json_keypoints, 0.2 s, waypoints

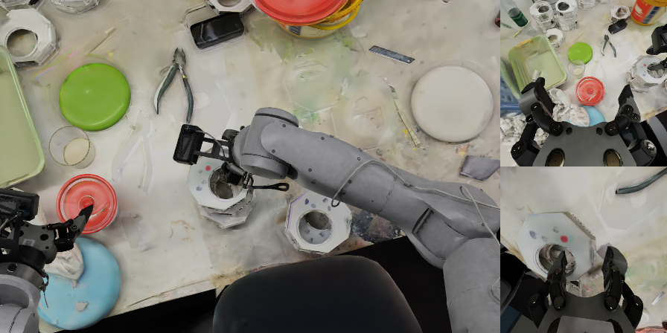R 417 39 92, 12 29 -95, 92 -39 0, 69. L 362 342 250, 81 -22 -54, -28 -96 -3, 121. Camera 190 33 1286, 17 -3 -99, -15 -99 0
{"right": {"points": [402.7, 4.7, 206.0, 375.8, 56.7, 92.1, 458.1, 22.0, 91.9]}, "left": {"points": [265.3, 368.7, 315.1, 342.7, 274.5, 248.2, 382.3, 409.3, 251.8]}}

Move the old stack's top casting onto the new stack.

{"right": {"points": [402.7, 4.7, 206.0, 394.3, 48.9, 92.1, 439.6, 29.8, 91.9]}}
